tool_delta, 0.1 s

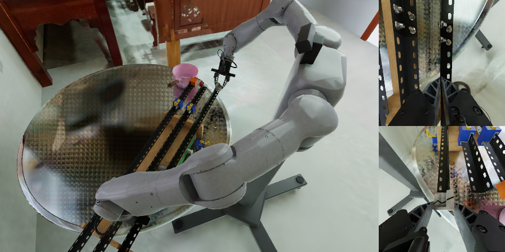R 174 848 966, -25 82 -52, -91 0 42, 34. L -196 837 216, 3 100 5, 91 -1 -40, 2. Camera 940, 0 78 62, 100 0 0

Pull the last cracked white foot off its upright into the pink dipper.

R495499497500500500466 L500500500500500500498
